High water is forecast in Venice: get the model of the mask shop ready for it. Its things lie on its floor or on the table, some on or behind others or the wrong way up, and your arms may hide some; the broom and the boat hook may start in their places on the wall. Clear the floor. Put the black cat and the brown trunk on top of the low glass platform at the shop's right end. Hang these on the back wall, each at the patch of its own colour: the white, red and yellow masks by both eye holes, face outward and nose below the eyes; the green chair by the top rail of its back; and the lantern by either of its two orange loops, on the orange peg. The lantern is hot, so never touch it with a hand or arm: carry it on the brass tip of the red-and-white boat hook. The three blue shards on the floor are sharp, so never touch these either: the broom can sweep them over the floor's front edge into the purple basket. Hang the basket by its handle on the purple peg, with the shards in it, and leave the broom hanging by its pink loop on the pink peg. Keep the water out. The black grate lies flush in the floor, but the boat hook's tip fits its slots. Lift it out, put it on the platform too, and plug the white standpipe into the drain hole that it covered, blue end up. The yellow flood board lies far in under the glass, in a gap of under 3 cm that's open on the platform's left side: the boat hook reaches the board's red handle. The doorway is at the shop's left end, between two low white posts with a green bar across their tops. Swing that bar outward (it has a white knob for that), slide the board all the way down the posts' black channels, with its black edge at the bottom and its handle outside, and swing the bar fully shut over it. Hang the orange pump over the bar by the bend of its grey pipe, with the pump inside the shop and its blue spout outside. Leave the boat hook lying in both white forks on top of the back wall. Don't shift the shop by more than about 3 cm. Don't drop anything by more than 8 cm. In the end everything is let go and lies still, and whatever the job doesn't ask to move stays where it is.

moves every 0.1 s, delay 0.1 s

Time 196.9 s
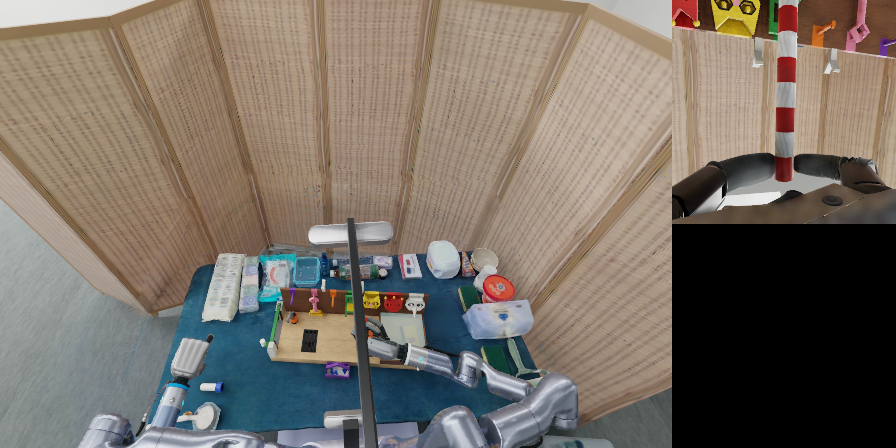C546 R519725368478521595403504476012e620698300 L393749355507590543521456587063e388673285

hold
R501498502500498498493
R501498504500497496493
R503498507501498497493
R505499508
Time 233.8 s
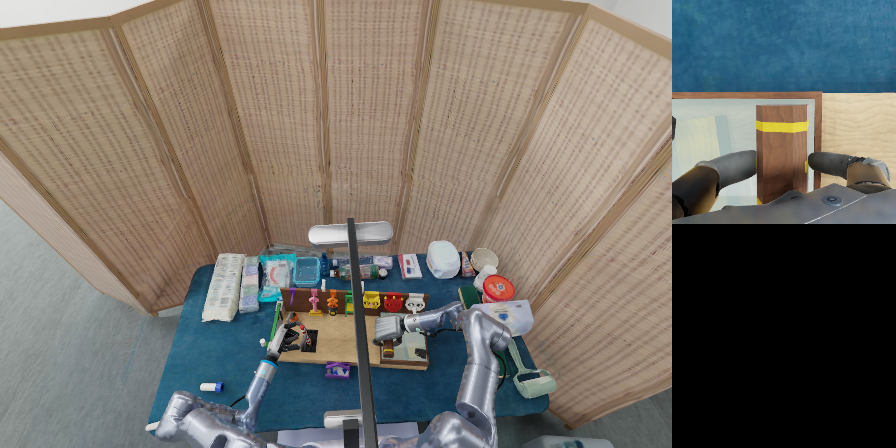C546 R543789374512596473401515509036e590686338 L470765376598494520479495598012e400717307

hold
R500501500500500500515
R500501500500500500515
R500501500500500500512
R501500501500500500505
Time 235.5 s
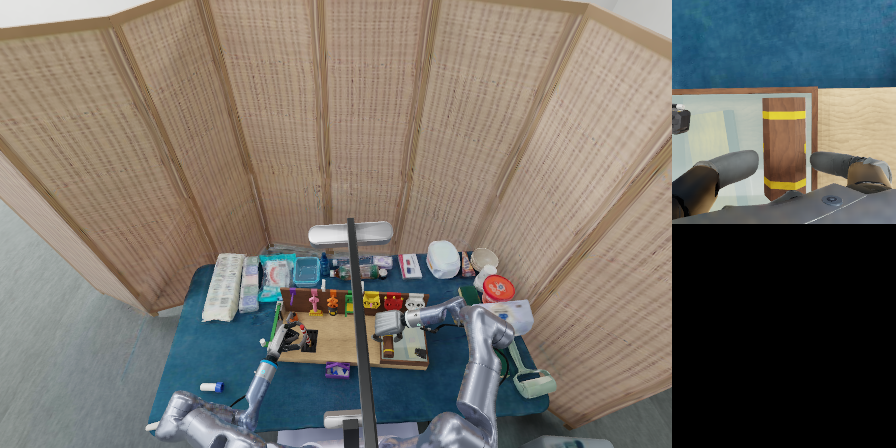C546 R543782376510596473401513511040e592680336 L470765376598494520479495598012e400717307

R515471498501514510500
R523473493500516511500
R526474491501516511500
R527476489501516511500
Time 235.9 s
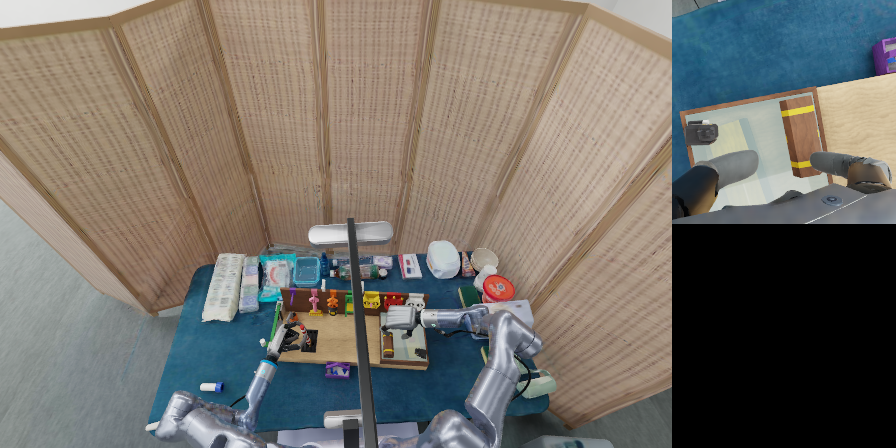C546 R550771375492596473405500530040e602675328 L470765376598494520479495598012e400717307

R528477488500516511500
R528479488500516511507
R528480489501516511507
R516488494501510506505
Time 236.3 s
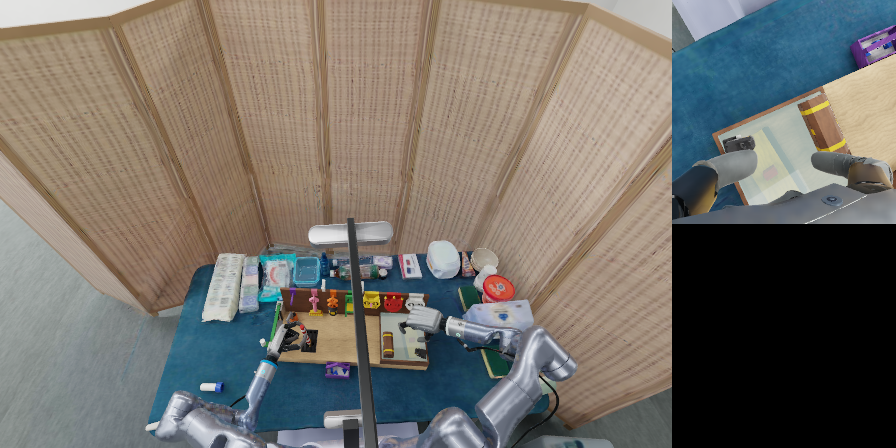C546 R562762370471593477415486551042e611672315 L470765376598494520479495598012e400717307

R516489494500510506508
R521484491501513510508
R528484490501516510510
R525484491501516510508
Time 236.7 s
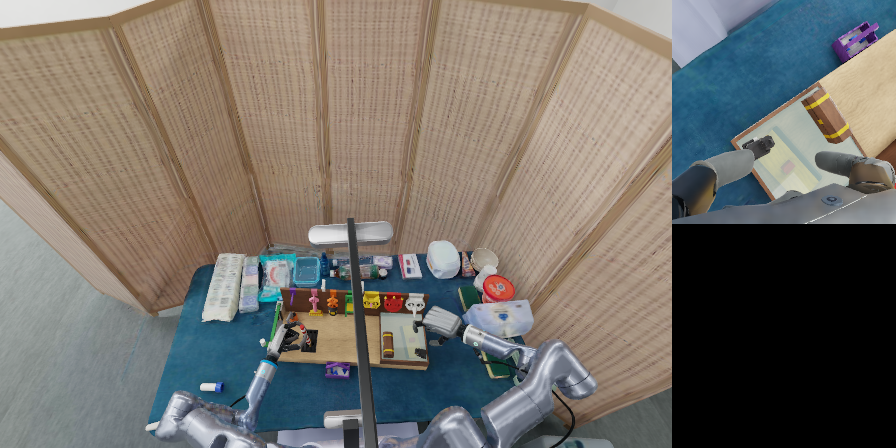C546 R571757366457589483427477565049e616671307 L471765376598494520479495598012e400717307

R524484492501517510509
R524485492500517510508
R522486493500516510509
R521487494501516510507
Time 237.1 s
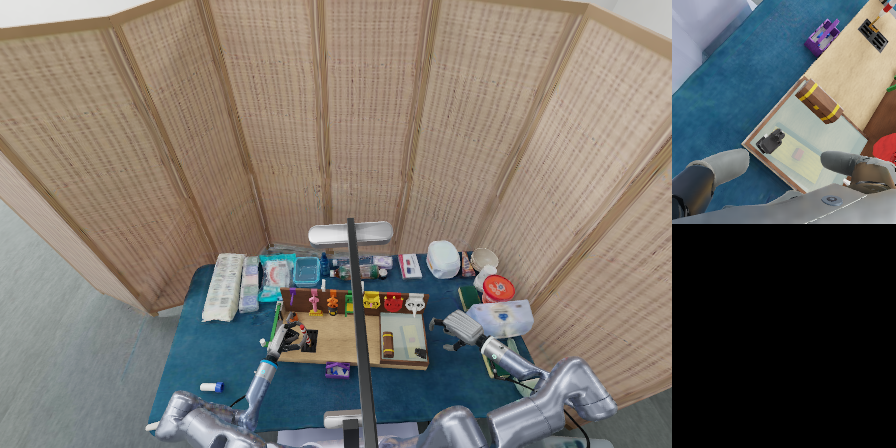C546 R580752363443582493446469578056e619670298 L471765376598494520479495598012e400717307

R520489494501517510507
R520489495501517510506
R518490496501516510500
R517491496501516510500
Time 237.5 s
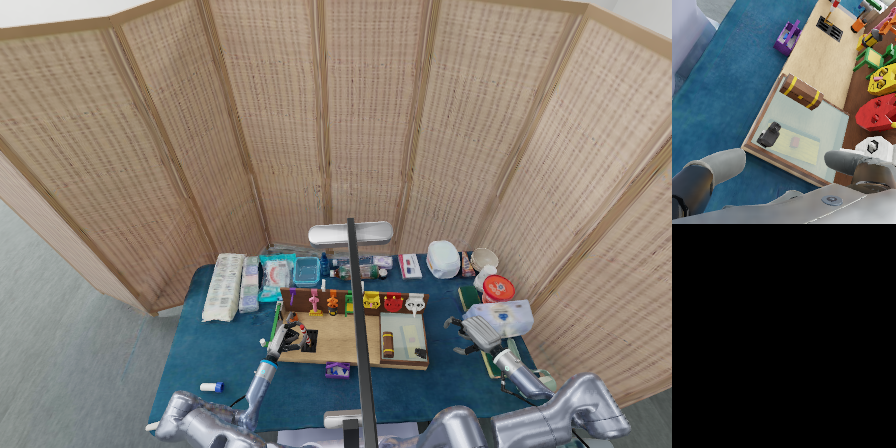C546 R589747361431572510474462589062e621671290 L471765376598494520479495598012e400717307

R510495498500510506500
R509495499500509505500
R510494499501511506500
R510496499501510506500
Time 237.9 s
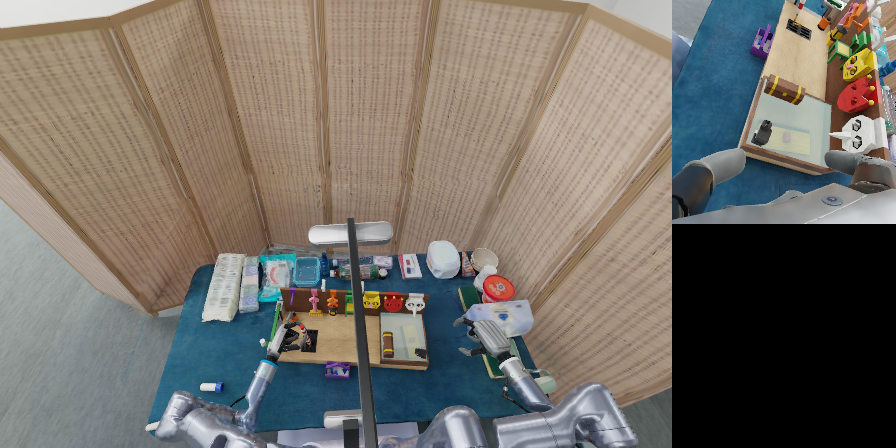C546 R593745360427565521491461592062e621671286 L471765376598494520479495598012e400717307

R507497500501508505500
R507497500500508504500
R507497499500508504500
R506497500500505503500
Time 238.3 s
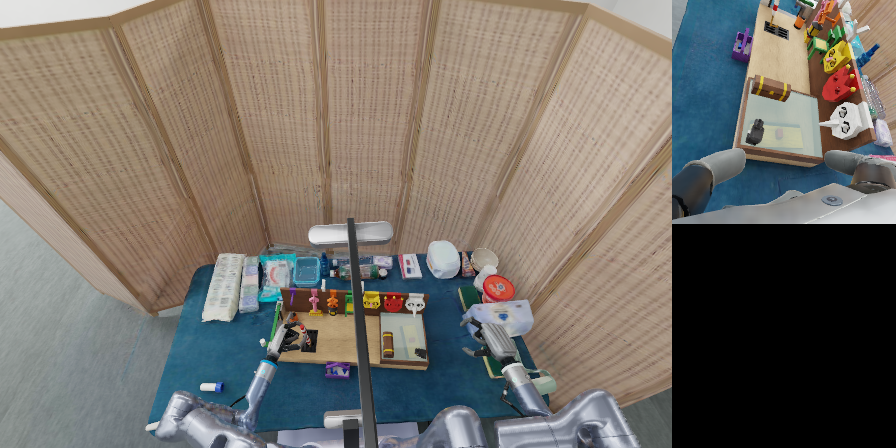C546 R597744359426559531508461592062e622672283 L471765376598494520479495598012e400717307

R506497500501505503500
R506497500501506504500
R504499500500505503500
hold
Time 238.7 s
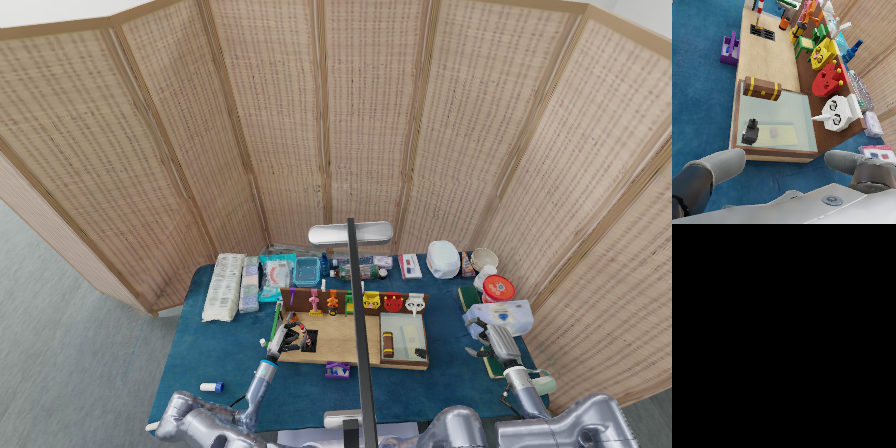C546 R599743359426556537516461591062e622672281 L471765376598494520479495598012e400717307

hold
hold
hold
L500500501499501500492
hold
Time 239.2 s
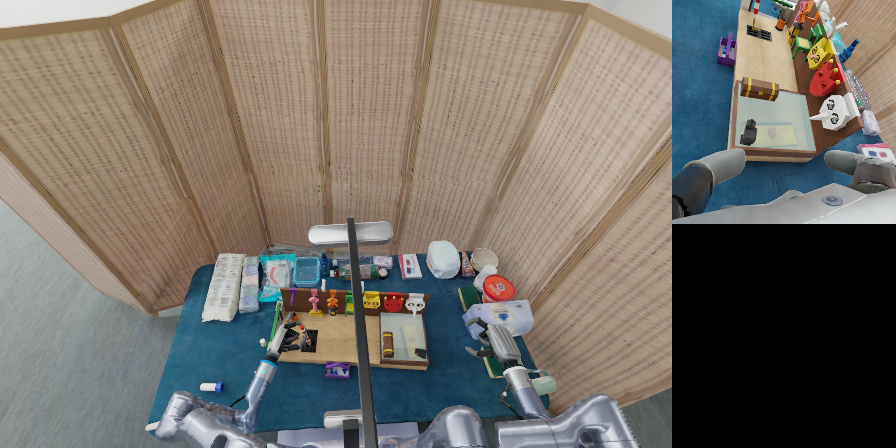C546 R599743359426555538518461590062e622672281 L471765376598494520480496598012e400717307

hold
hold
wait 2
L500501501499502501492
L500502501498503503492
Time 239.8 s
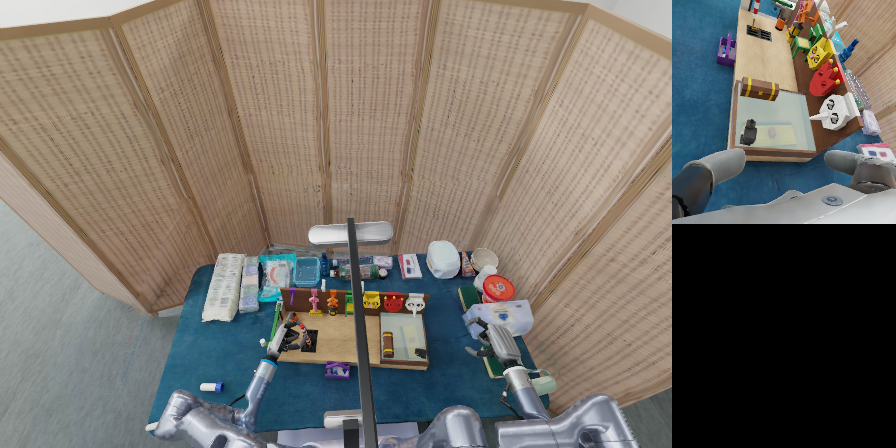C546 R599743359426555538518461590062e622672281 L471765376598494520480496598012e400717308

L500503501497504504492
L500503501497505503492
L500503501498505503492
L500504502498504504492
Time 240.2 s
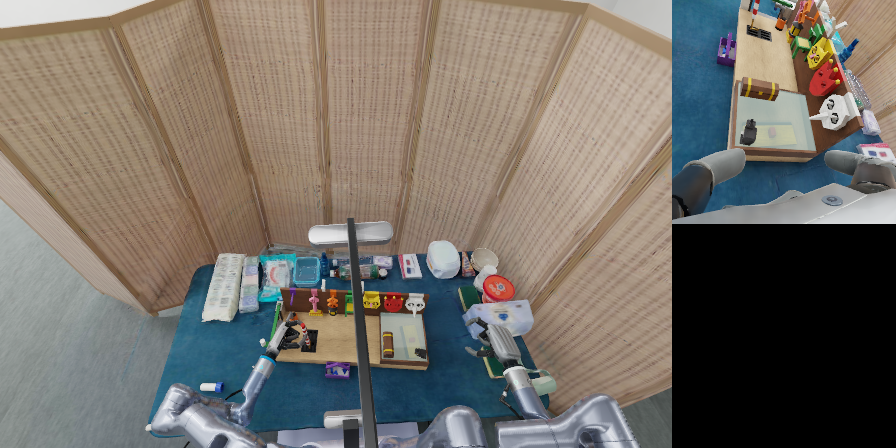C546 R599743359426555538518461590062e622672281 L471765376599498514486499599012e399712310

L499506501499502503492
L499507500
L500508500
L500508500
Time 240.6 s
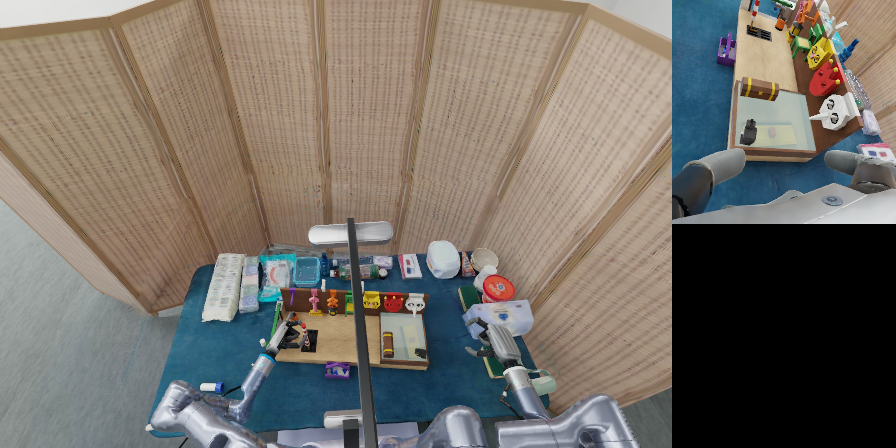C546 R599743359426555538518461590062e622672281 L471768377599502511489500599012e399711311

L500505500
L499505500
L499507500
L499506500
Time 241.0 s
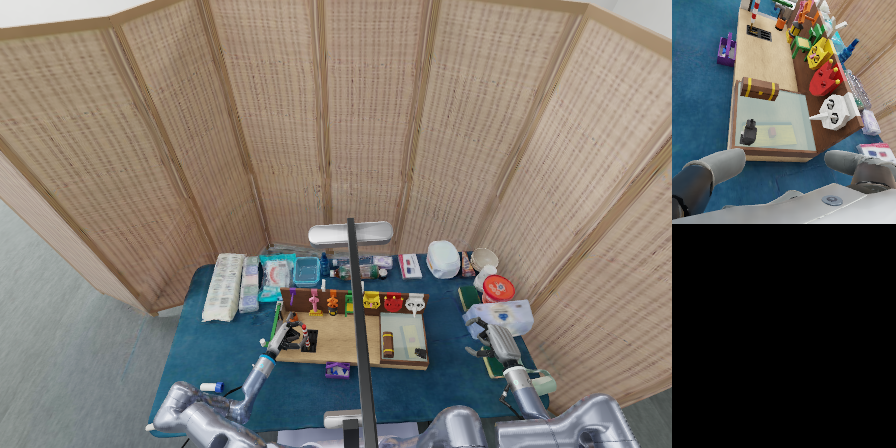C546 R599743359426555538518461590062e622672281 L471770377599501511489500599012e400713311

L500503500
hold
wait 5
L500495500499501500492
L500491500
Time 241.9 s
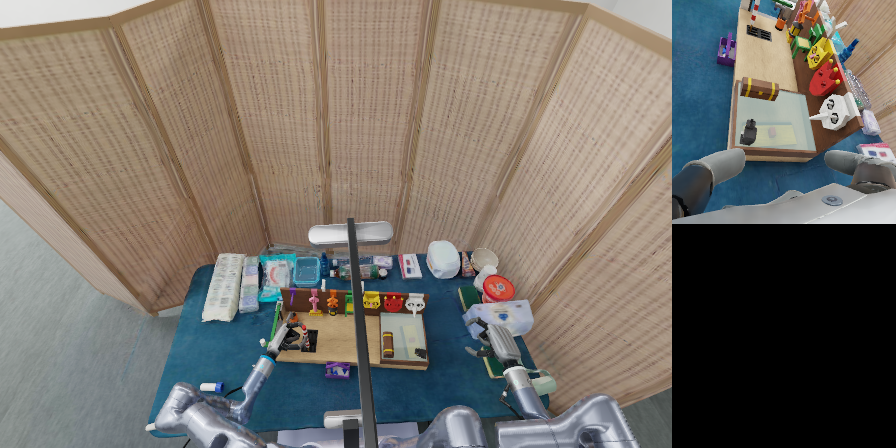C546 R599743359426555538518461590062e622672281 L471771377599502511489501599012e400713311

L500488500499501499492
L501488500499502499492
L501492501
L500496501
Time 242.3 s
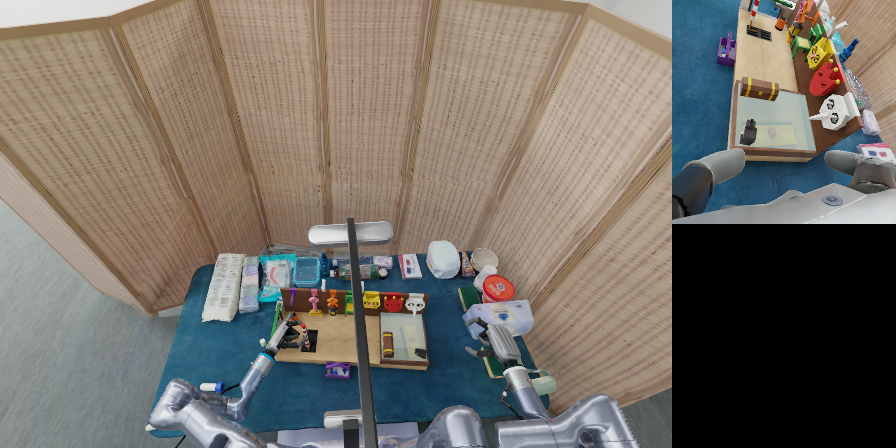C546 R599743359426555538518461590062e622672281 L470767377600501509491502600012e399709312

hold
hold
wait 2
L501500500501499500492
L501502501502498500492
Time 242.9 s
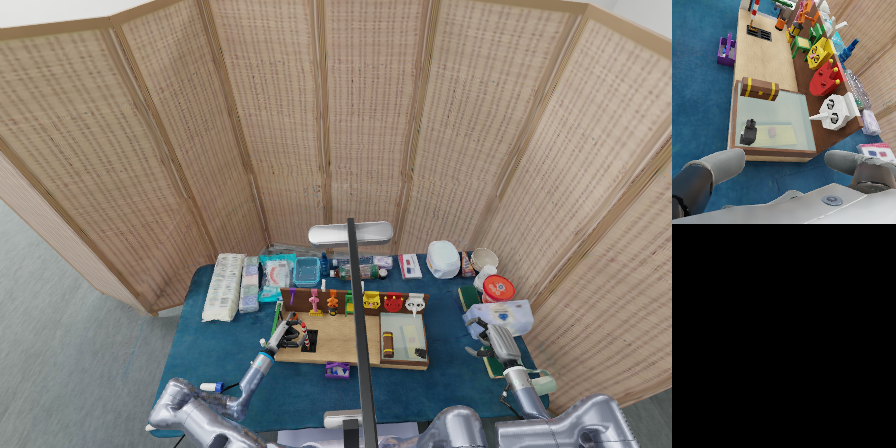C546 R599743359426555538518461590062e622672281 L471767377600502509491502600012e399709312

L500505500
L499508501
L499509501
L499508500
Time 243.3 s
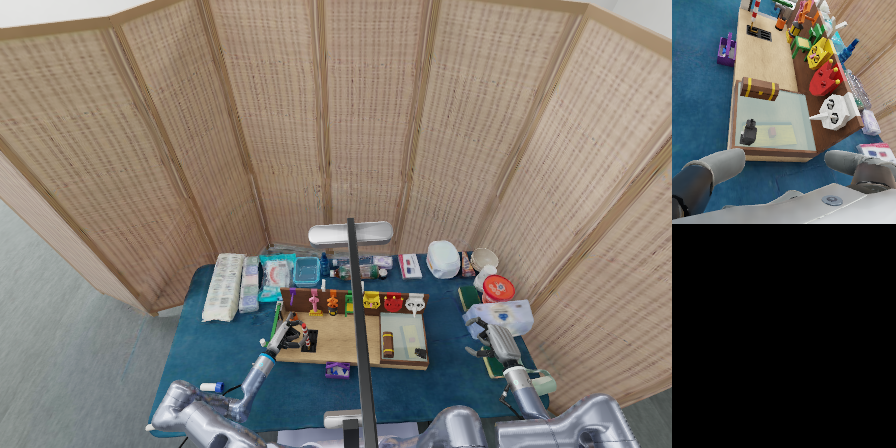C546 R599743359426555538518461590062e622672281 L471768377599501510490500599012e400712312

L499507499
L499507500
L499507500
L499506500
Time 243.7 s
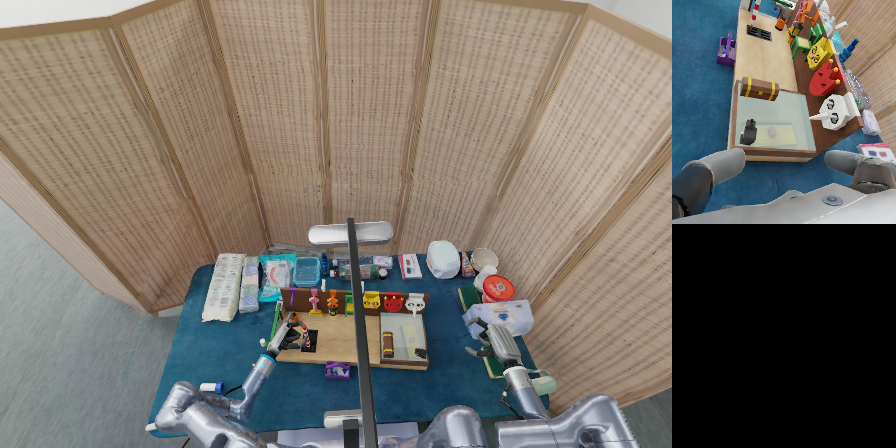C546 R599743359426555538518461590062e622672281 L471770377599501510490500599012e401713311

L499503500
L499502500
hold
hold
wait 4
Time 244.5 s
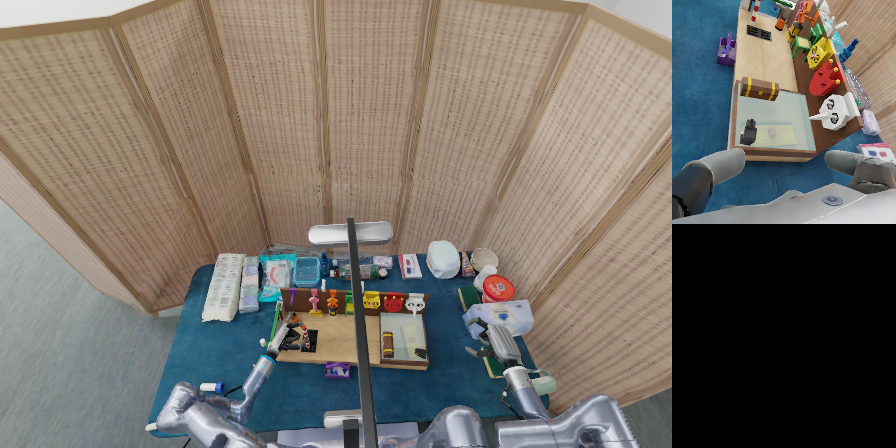C546 R599743359426555538518461590062e622672281 L471772377599501510490500599012e401714312

L501500505
L502500510500501500492
L502499514
L502499514500502500492
L501495509
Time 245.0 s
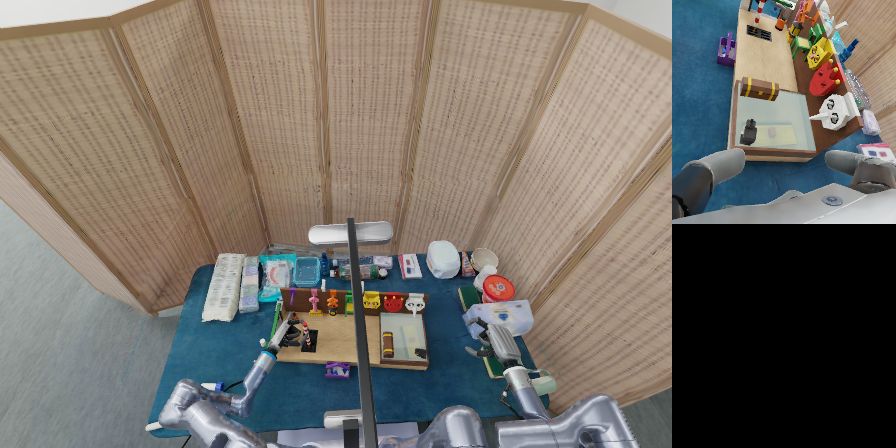C546 R599743359426555538518461590062e622672281 L471772380600501509491500600012e402714313

L500492503
L500488501
L501487501
L501486501
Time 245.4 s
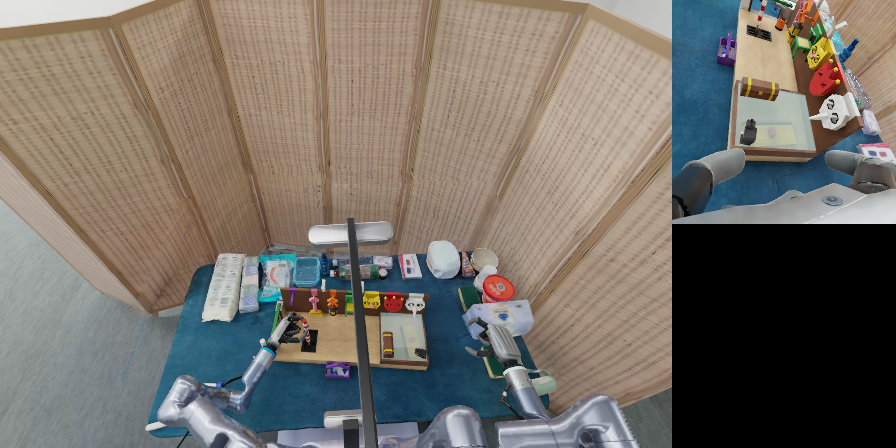C546 R599743359426555538518461590063e622672281 L471769382600501508492501600012e402711314

L501486500
L501486501
L501486501
L501486501
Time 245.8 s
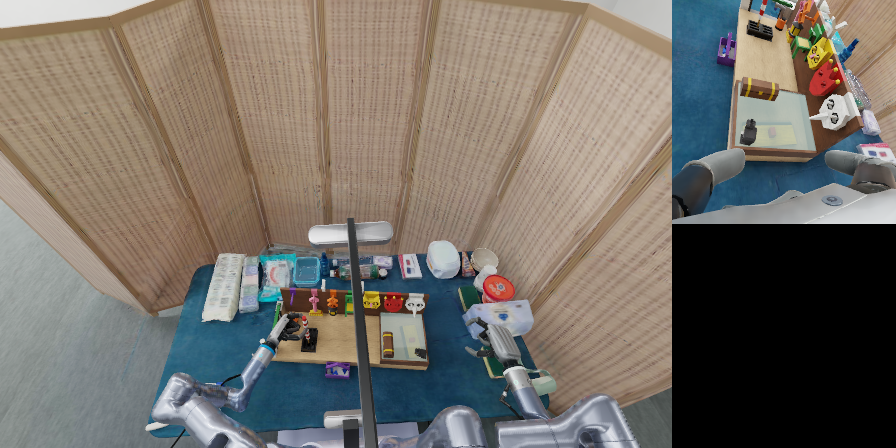C546 R599743359426555538518461590063e622672281 L471764382600501508492501600012e400707315

L501487500
L507481501499501500492
L513476502497503500492
L523471499497504500492
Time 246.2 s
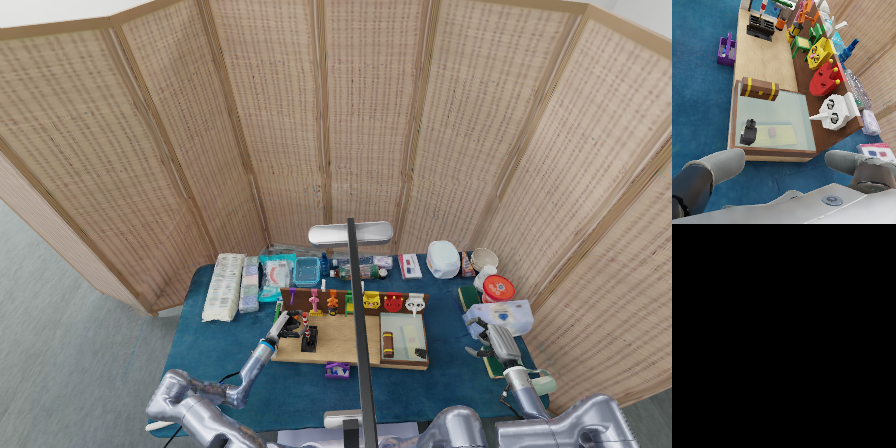C546 R599743359426555538518461590063e622672281 L472758382600502507493502600011e399701315

L527472495497505501492
L531474488497506500492
L529479485498505500492
L520487488498504499492
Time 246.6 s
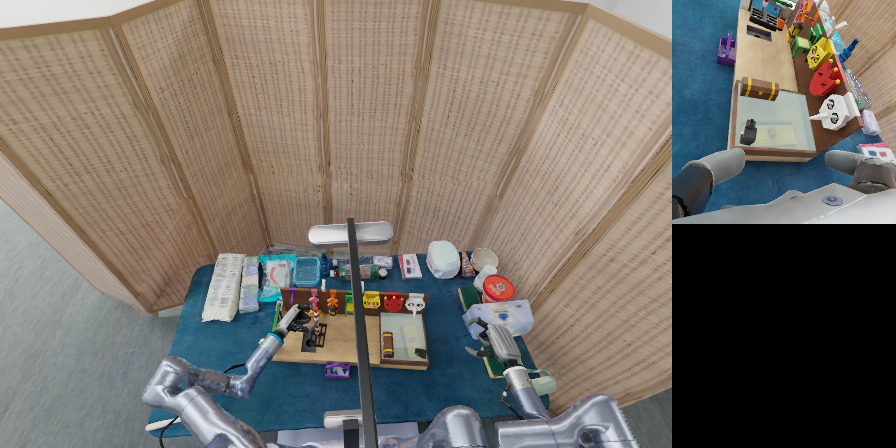C546 R599743359426555538518461590063e622672281 L483748380600504500499506600011e400691319

L520490486498504499492
L524490482499505500492
L520490484499505499492
L519492485499505499492
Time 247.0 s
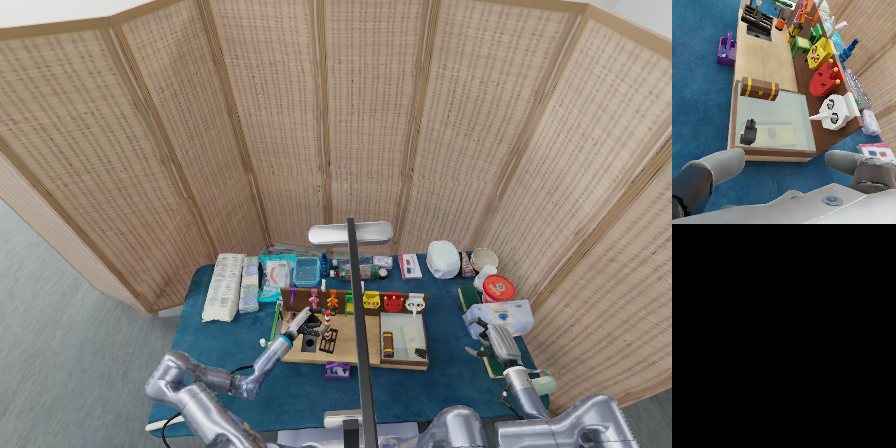C546 R599743359426555538518461590063e622672281 L492745374600504494506508600011e402689321

L524494482499506499492
L521495484500505499492
L522496486500505499492
L527496484500506498492
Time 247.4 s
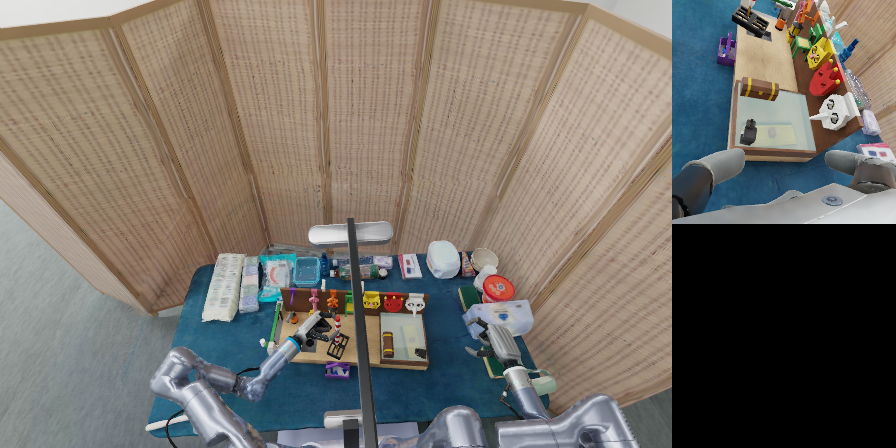C546 R599743359426555538518461590063e622672281 L500743368599504487513508599011e404689323

L523496486500506498492
L523497490500506498492
L530497490501507499492
L524497492501505499492
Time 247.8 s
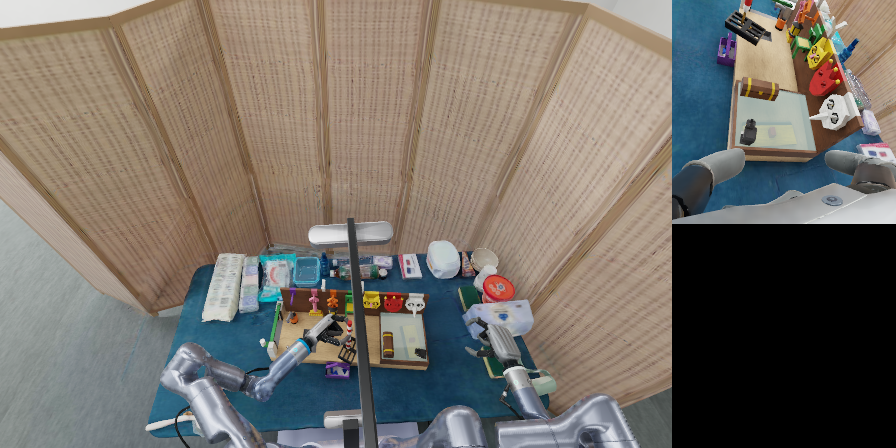C546 R599743359426555538518461590063e622672281 L508743364598502480520507598011e408691326

L524496496501505499492
L531497498501506499492
L525496497501505499492
L525497501501505499492
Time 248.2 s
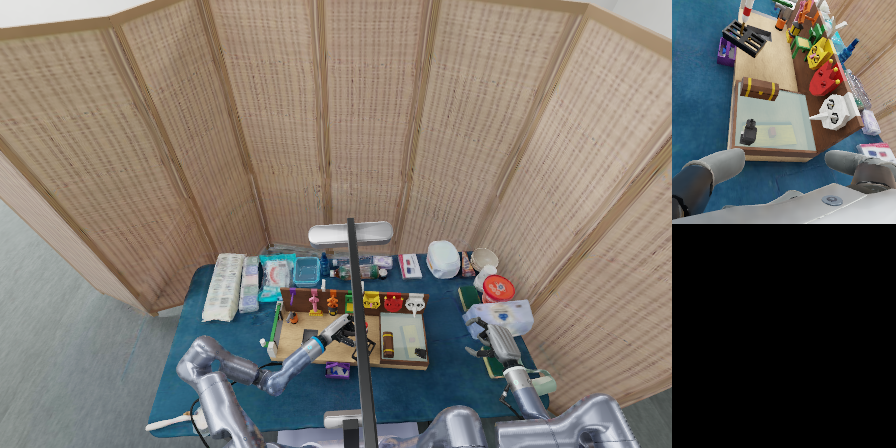C546 R599743359426555538518461590063e622672281 L521742362596502471529505595011e415693332

L531496505501505499492
L525495502501504499492
L524496505501504499492
L530497510501504499492
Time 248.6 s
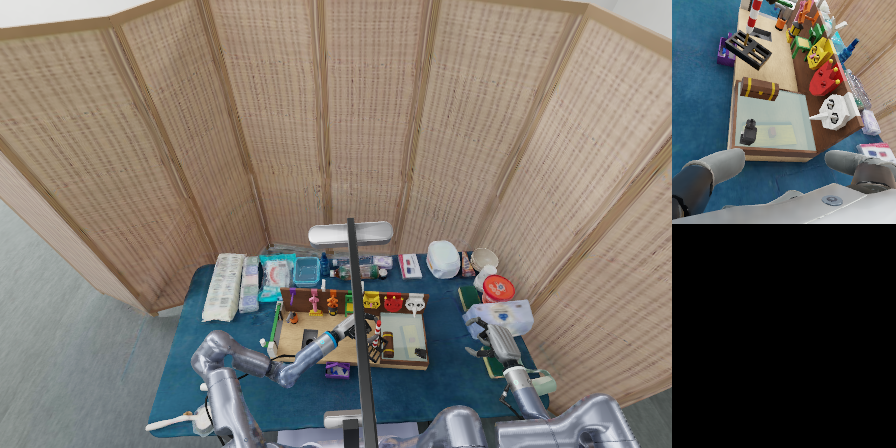C546 R599743359426555538518461590063e622672281 L531741364594502465535504593011e422694336

L524496507502503499492
L523496508501503499492
L529497512501504499492
L523496509501503499492
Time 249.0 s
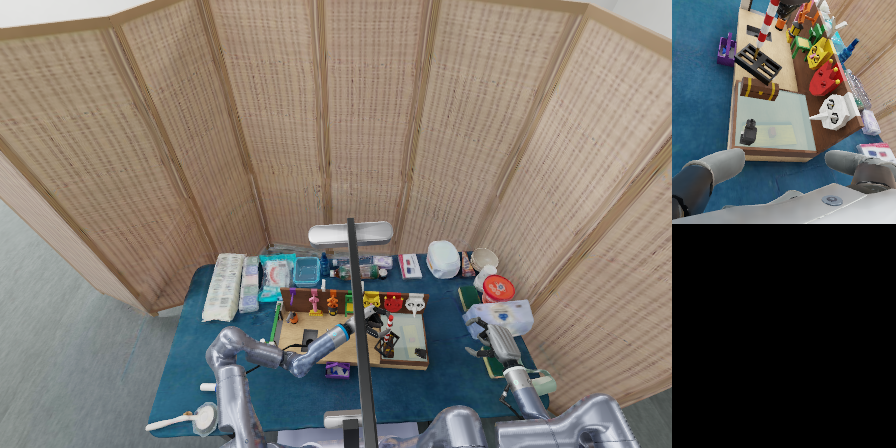C546 R599743359426555538518461590063e622672281 L540740367592501461539503592011e429695338

L522497510
L528498515500501500492
L522497511
L522499512
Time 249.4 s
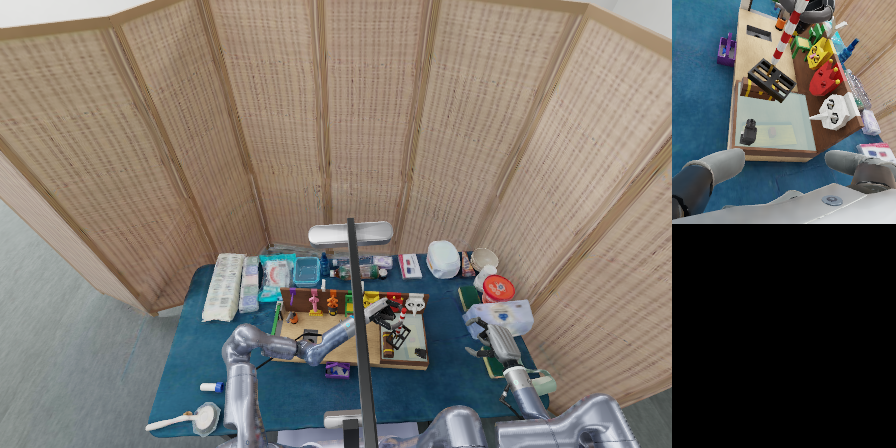C546 R599743359426555538518461590063e622672281 L551739373591501458542501591011e438696341

L527501517
L521499512
L520504513
L525509517
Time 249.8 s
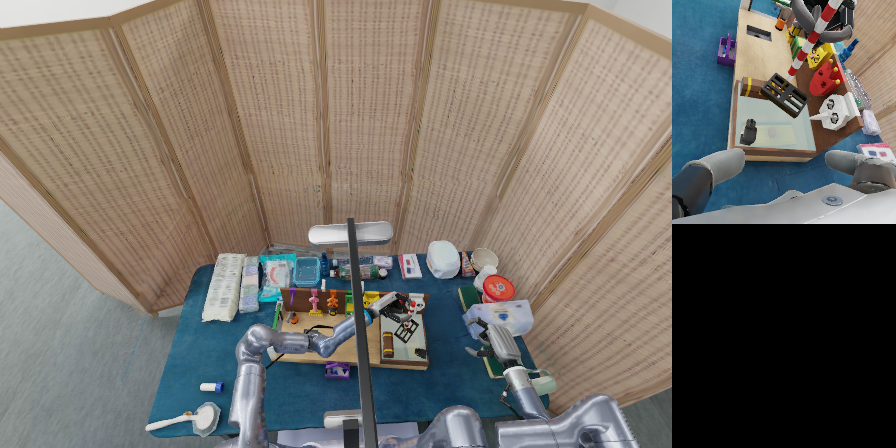C546 R599743359426555538518461590063e622672281 L559740379591501458542501591011e446699341

L518507512
L510511508
L509516507
L506519504
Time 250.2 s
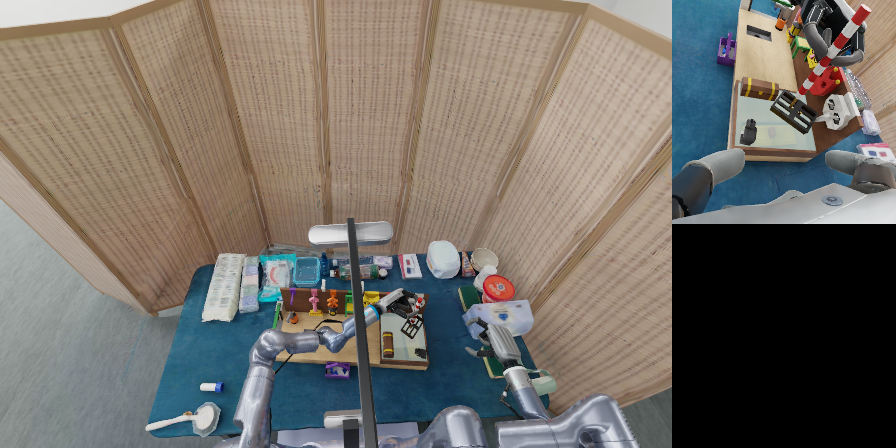C546 R599743359426555538518461590063e622672281 L566745384591501458542501591011e453704340

L502515502
L500513501
L500513501
L500513500
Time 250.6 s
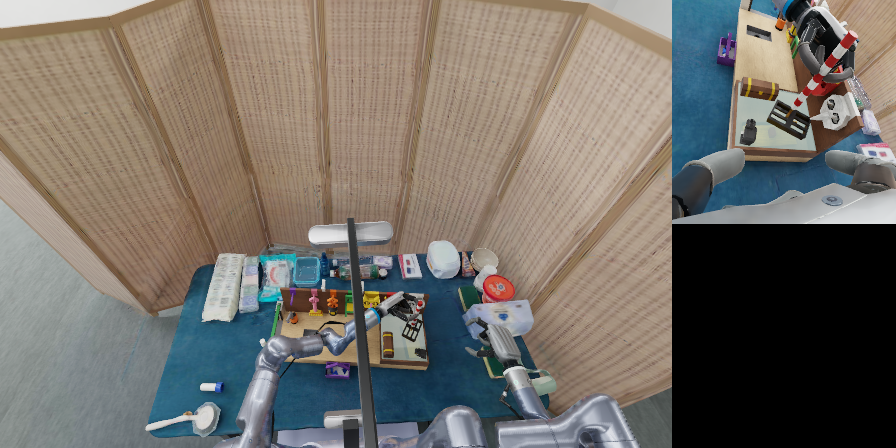C546 R599743359426555538518461590063e622672281 L567751384591501458542501591011e457710338

L500512501
L500509501
L500507501
L501505500
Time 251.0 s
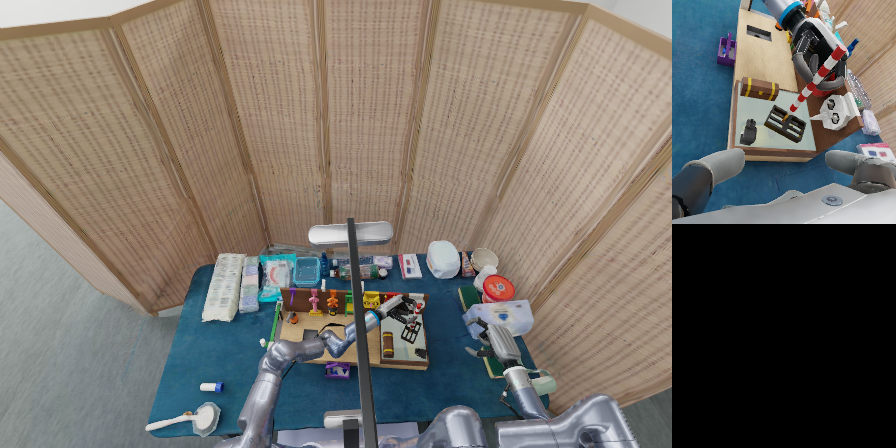C546 R599743359426555538518461590063e622672281 L566756384591501458542502591011e458713337

L501505500
L500505500
L500506500
L501504500
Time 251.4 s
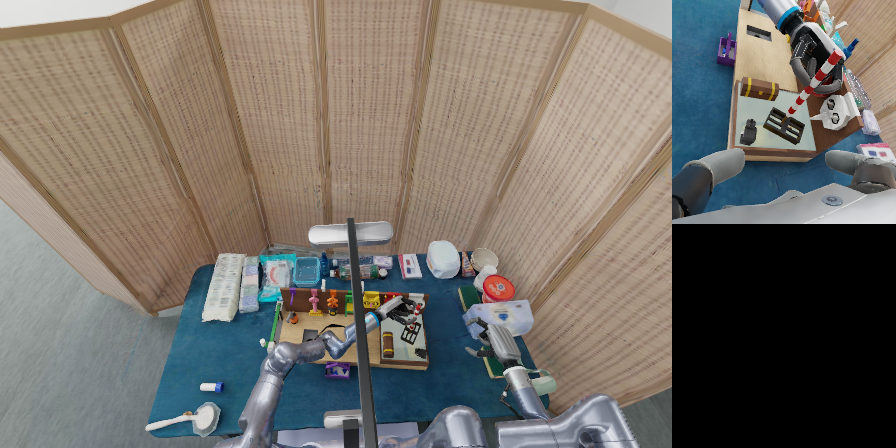C546 R599743359426555538518461590063e622672281 L566758385591501458542501591011e460714336

L500504500
L500503500
L500503500
L500503500
L500503500
L500503500
L500503500
L500503500
L500503500
L500503500
L500503500
L500503500
L500503500
L498503497499498501492
L496503493499496500492
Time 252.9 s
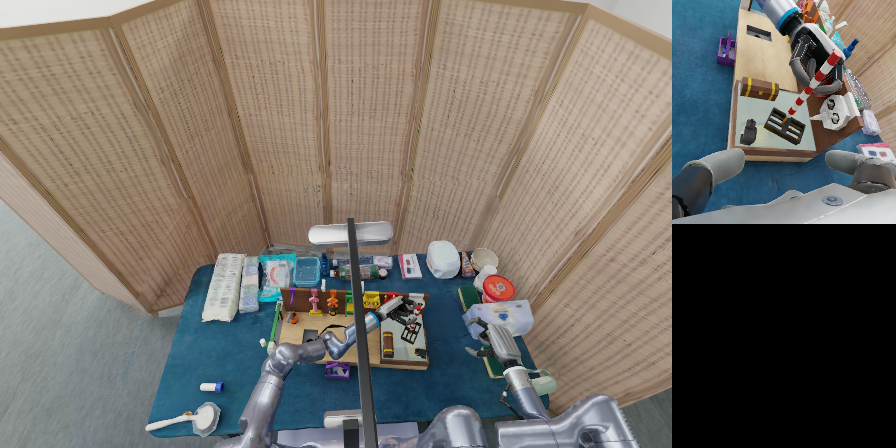C546 R599743359426555538518461590063e622672281 L567758384591502458542500591011e460715336

L495500491497495499492
L495499492498494499492
L496497492498494498492
L497496490498495498492
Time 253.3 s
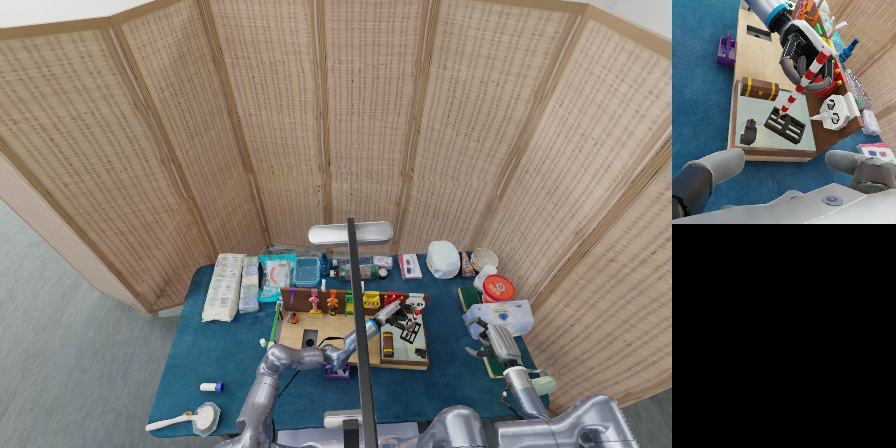C546 R599743359426555538518461590063e622672281 L565759382593503464536500593011e456717335

L499492493498497499492
L500487497
L500483501e500485507
L501483500e501484507
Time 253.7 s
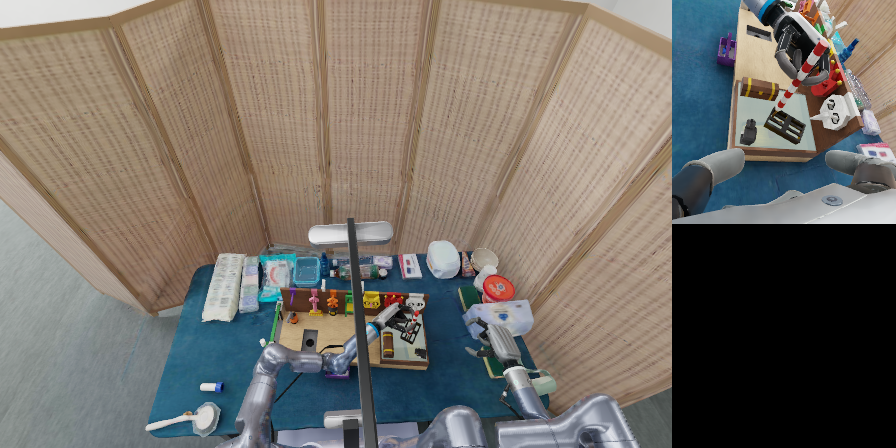C546 R599743359426555538518461590063e622672281 L564756379595502469531501595011e453716336

L501482498
L500479498
L488478498498500500492
L475478497496499501492
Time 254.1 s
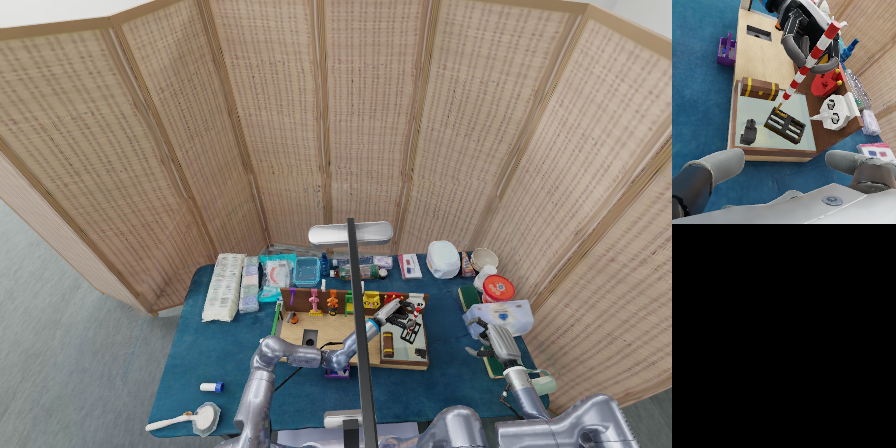C546 R599743359426555538518461590063e622672281 L563749379595502469531502595011e451709339

L480486498497499501492
L478495496497500501492
L470501494496500502492
L464502497495498503492
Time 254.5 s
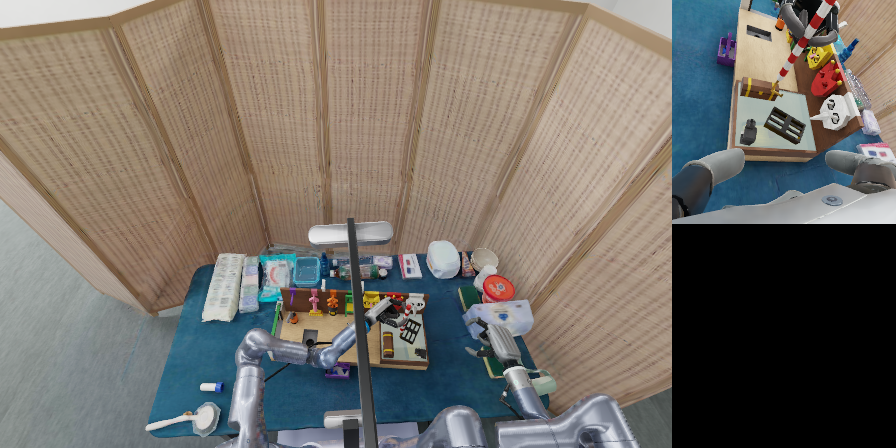C546 R599743359426555538518461590063e622672281 L555744377595502469531506595011e444703340

L465501494494498502492
L465502493493499501492
L465503494492499500492
L465500493491498499492
